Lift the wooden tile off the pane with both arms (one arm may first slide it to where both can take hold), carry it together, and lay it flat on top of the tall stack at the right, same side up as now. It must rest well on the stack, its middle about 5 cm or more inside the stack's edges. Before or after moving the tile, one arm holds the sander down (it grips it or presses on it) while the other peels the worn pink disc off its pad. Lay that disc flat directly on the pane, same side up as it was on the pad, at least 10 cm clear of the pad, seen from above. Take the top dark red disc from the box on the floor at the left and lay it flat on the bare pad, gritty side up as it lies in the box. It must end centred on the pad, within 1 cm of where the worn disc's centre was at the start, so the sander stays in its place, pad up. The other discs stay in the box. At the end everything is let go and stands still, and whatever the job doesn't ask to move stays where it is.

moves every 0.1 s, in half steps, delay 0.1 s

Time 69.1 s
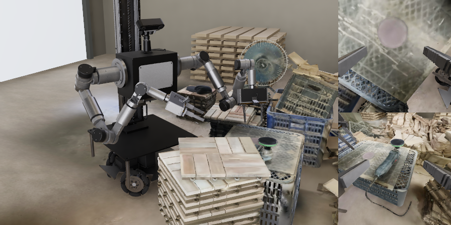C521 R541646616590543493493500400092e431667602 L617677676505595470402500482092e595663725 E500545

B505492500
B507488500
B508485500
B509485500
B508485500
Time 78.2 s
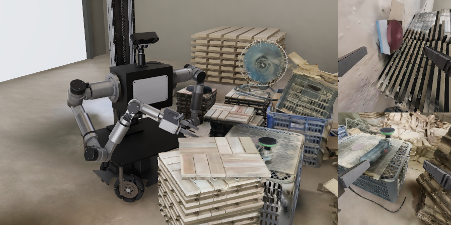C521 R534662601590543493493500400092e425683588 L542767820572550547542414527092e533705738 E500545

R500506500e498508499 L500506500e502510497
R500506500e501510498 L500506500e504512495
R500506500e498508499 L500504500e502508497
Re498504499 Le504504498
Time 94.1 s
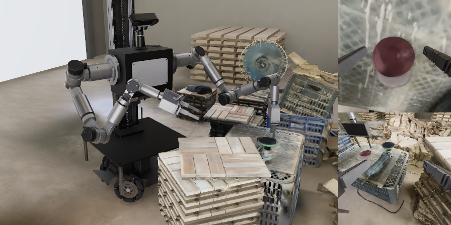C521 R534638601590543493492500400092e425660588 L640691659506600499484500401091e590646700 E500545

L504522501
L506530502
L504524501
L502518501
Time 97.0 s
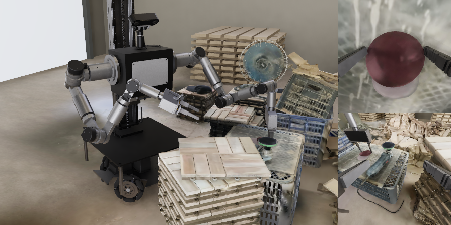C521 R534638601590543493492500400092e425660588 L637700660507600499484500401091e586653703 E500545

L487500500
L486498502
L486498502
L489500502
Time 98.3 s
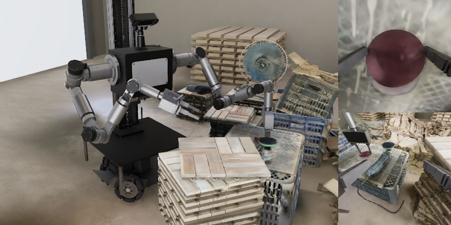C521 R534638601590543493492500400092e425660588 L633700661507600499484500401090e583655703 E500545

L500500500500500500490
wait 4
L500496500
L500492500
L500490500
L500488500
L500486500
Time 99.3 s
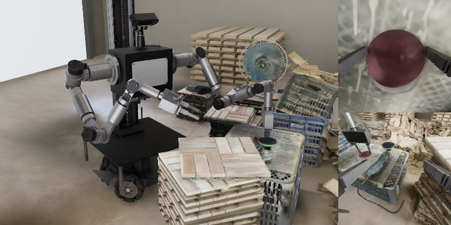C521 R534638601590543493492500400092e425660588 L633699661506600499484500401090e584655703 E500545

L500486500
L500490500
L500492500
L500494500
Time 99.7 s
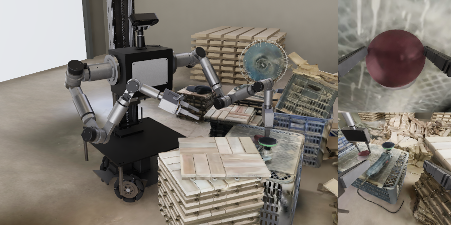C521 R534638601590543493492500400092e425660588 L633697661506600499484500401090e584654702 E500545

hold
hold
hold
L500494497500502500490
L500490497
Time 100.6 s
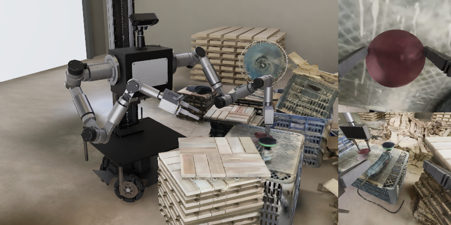C521 R534638601590543493492500400092e425660588 L633690659508600499480501402090e585651700 E500545

L495454474498516499490
L492452467497518498490
L493450462498520499490
L493450460498522499490
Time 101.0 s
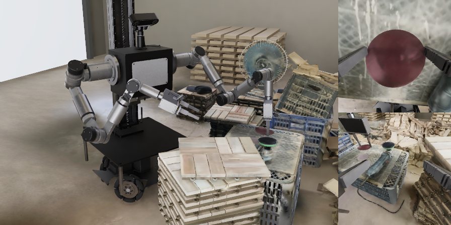C521 R534638601590543493492500400092e425660588 L632682653508600497468500405090e587645696 E500545

L491454456497526498490
L489458452497528498490
L488464446498530496490
L487470440498534496490
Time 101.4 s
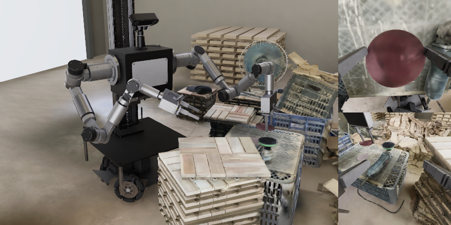C521 R534638601590543493492500400092e425660588 L629672642509599494447499415090e589637690 E500545

L485476439497534498490
L485478436497534498490
L484484438498534496490
L482490440498534496490
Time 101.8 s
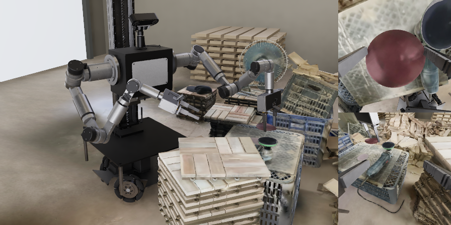C521 R534638601590543493492500400092e425660588 L626668630509599490429499430090e589630686 E500545

L484496438497536498490
L484498438497536498490
L484500444498528499490
L487500448498524499490
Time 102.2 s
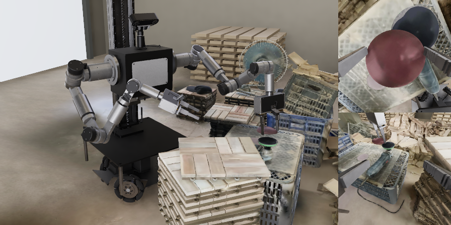C521 R534638601590543493492500400092e425660588 L622668616507599486412500453090e587623681 E500545

L489502454498516499490
L490504460498506499490
L492504467
L494504471
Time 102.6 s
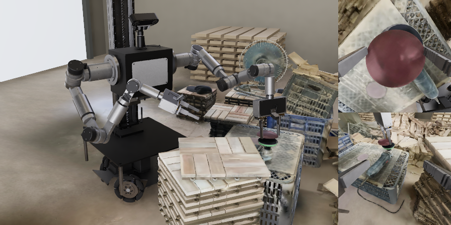C521 R534638601590543493492500400092e425660588 L620669607507599485408500460090e585617677 E500545

L496502482
L497500490
L499500494
hold
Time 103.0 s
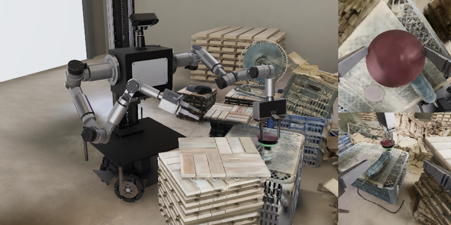C521 R534638601590543493492500400092e424660588 L619670604507599484408500460090e584614676 E500545

hold
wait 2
L501502498
L502504497
L502508494
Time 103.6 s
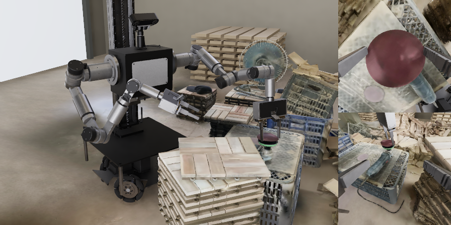C521 R534638601590543493492500400092e424660588 L620670604507599484408500460090e584613675 E500545

L503510492
L502510497
L501510498
L500512500
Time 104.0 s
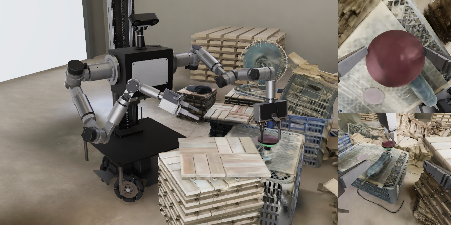C521 R534638601590543493492500400092e424660588 L620672603507598484408500460090e583612675 E500545

L500508500
L500506500
L500504500
hold
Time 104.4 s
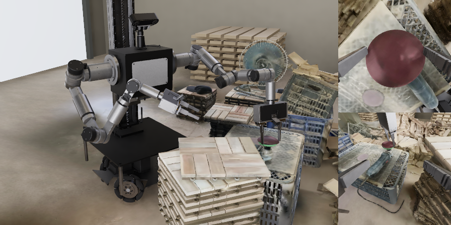C521 R534638601590543493492500400092e424660588 L620673602507598484408500461090e583613675 E500545

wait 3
L500502500
L499504502
L500504503
L500506503
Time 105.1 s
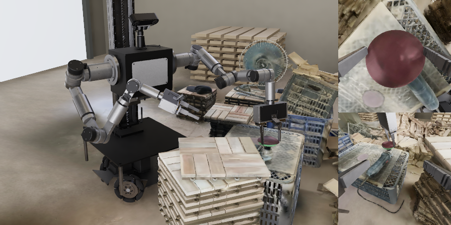C521 R534638601590543493492500400092e424660588 L620674602508598483408500461090e583614675 E500545

hold
hold
hold
hold
L500500500500500500514
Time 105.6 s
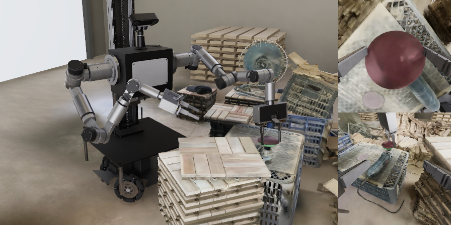C521 R534638601590543493492500400092e425660588 L620674602508598483408500461089e583614675 E500545

hold
hold
hold
hold
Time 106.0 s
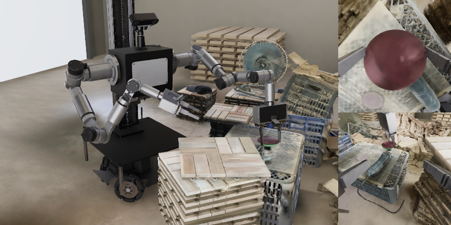C521 R534638601590543493492500400092e425660588 L620675602507598483408500461092e583614675 E500545

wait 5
L500498497
L501498496
L502492497
L501488496
L501484496
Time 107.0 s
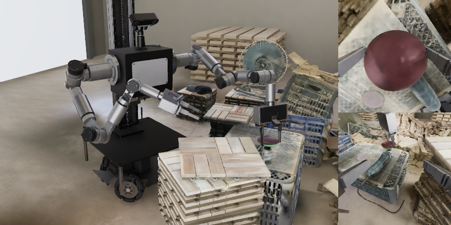C521 R534638601590543493492500400092e425660588 L620675603507599484408500460092e583613675 E500545

L501482498
L500484497
L500486497
L501492498
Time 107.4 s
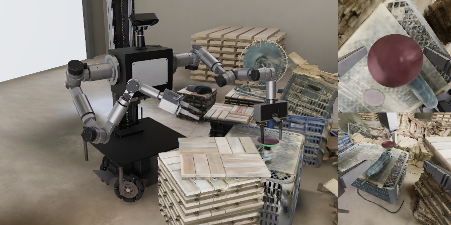C521 R534638601590543493492500400092e425660588 L621672602507598484408500460092e583610675 E500545

hold
hold
hold
L498492503
L496484505498500499500
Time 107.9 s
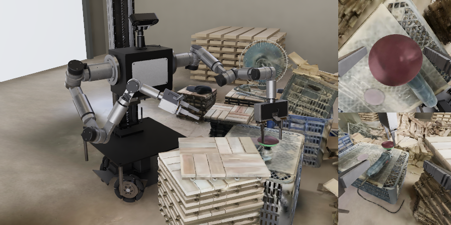C521 R534638601590543493492500400092e425660588 L620671602507598484408500461092e583611675 E500545

L494472518492502497500
L491462528489502494500
L488462553488504496500
L485458571484508495500
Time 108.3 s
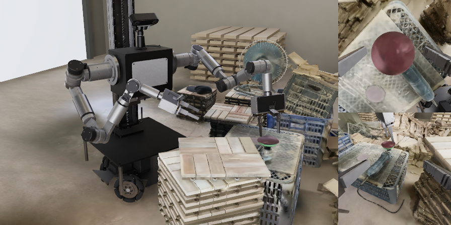C521 R534638601590543493492500400092e424660588 L617661607510596475407500464092e585623680 E500545

L485460581482510494500
L484458583482510494500
L483456577482510494500
L483462577485510494500
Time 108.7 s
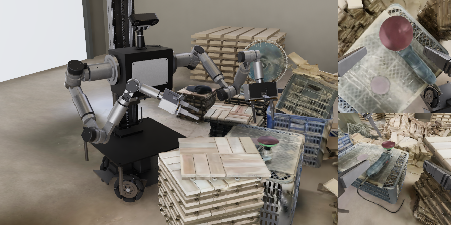C521 R534638601590543493492500400092e424660588 L614652622512592462405500470092e588636688 E500545

L490472554488506496500
L493484532492504497500
L496494515
hold
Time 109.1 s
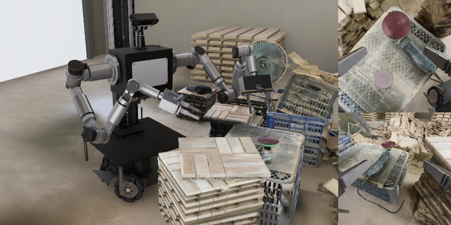C521 R534638601590543493492500400092e425660588 L612647633513588455403501474092e588641693 E500545

hold
hold
hold
hold
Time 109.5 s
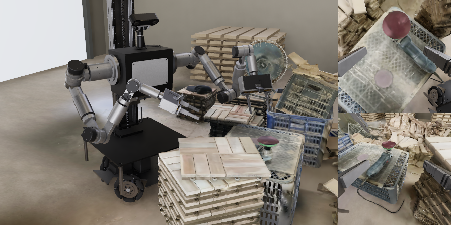C521 R534638601590543493493500400092e425660588 L612647634513588455403501474092e589641693 E500545

hold
hold
hold
hold
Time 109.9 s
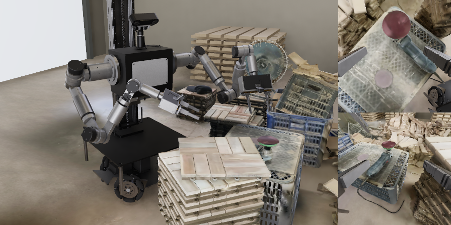C521 R534638601590543493493500400092e425660588 L612647634513588455403501474092e589641693 E500545

hold
hold
hold
hold
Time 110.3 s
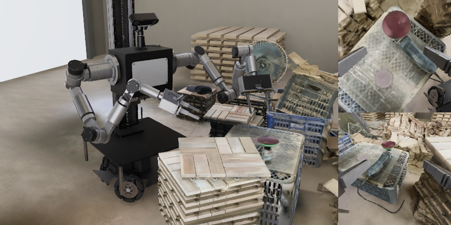C521 R534638601590543493493500400092e425660588 L612647634513588455403501474092e589641693 E500545

done
